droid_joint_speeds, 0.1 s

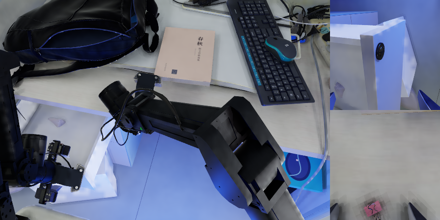R joints 59 140 102 -25 37 47, 388 97 312, 70 -2 -72, -1 -100 2, 71. L joints 11 129 7 57 5 100, 193 329 177, 38 -1 -93, -93 -2 -38, 88. Camera -25 -39 935, 55 12 -83, 22 -98 0

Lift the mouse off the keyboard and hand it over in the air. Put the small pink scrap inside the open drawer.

[0.11, -0.63, -0.11, -0.62, 0.02, 0.12, 0.00, -0.33, -1.54, 0.10, -1.24, -0.07, -1.20, 0.00]
